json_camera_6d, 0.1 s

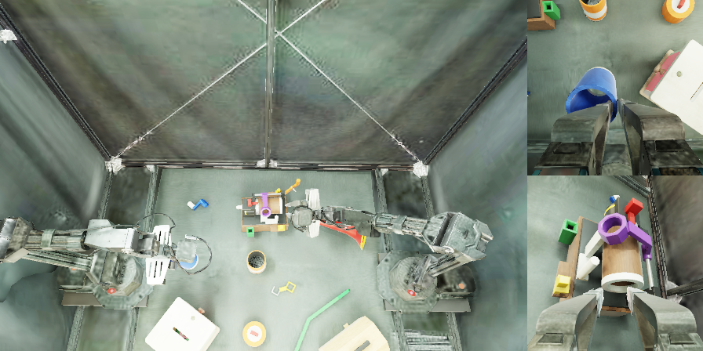R 84 114 1195, -77 -4 64, -2 -100 -8, 24. L -244 244 1004, 29 44 85, -1 89 -46, 4. Camera 1245, 1 -45 -89
{"right": {"position": [0.084, 0.114, 1.195], "rotation": [-0.637, 0.078, -0.767, -0.022, -0.996, -0.083], "gripper": 0.024}, "left": {"position": [-0.244, 0.244, 1.004], "rotation": [0.958, -0.119, -0.260, -0.013, 0.890, -0.456], "gripper": 0.004}}

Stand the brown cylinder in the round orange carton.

{"right": {"position": [0.086, 0.125, 1.201], "rotation": [-0.614, 0.067, -0.787, -0.035, -0.998, -0.058], "gripper": 0.024}, "left": {"position": [-0.244, 0.244, 1.004], "rotation": [0.958, -0.121, -0.259, -0.011, 0.889, -0.457], "gripper": 0.000}}
